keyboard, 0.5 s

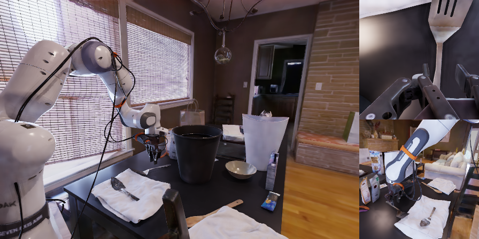R -152 458 970, 0 100 0, -65 0 76, 42. Camera 524, 0 20 98, 100 -1 0

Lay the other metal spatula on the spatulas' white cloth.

> a1 f20
